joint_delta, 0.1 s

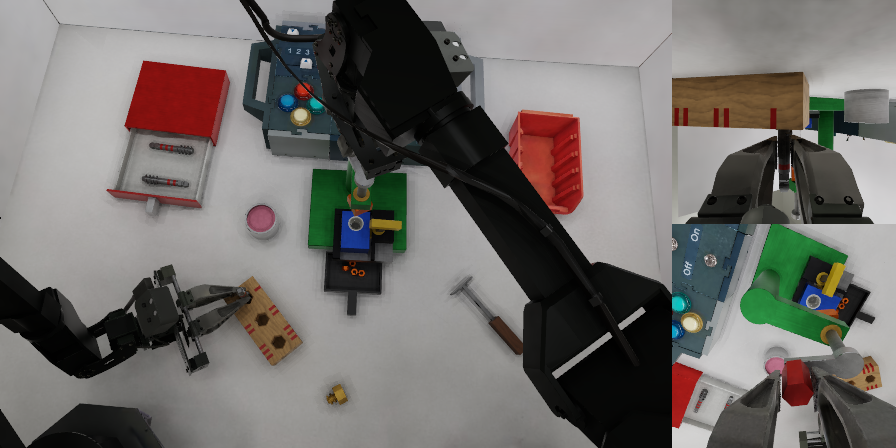R joints 37 33 -37 -1 94 102, 410 13 270, 0 0 -100, -90 -43 0, 20. L joints 13 42 66 68 -77 18, 246 157 58, 47 -82 -34, 86 50 -1, 10. Camera 154 16 774, 29 1 -96, 9 -100 1

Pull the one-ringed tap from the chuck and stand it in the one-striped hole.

R500500500500500500480 L500501498500498503516
